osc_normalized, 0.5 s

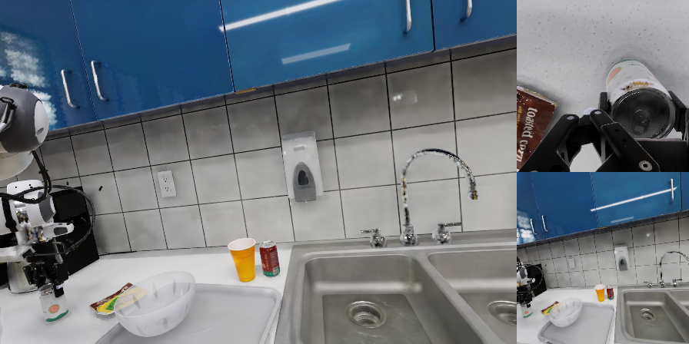R 488 450 79, -2 -1 -100, 1 100 -1, 58. Camera -64 -371 430, 97 23 -11, 21 -97 -15

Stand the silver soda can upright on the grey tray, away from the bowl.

[0.000, 0.000, 0.000, 0.000, 0.000, 0.000, 0.58]
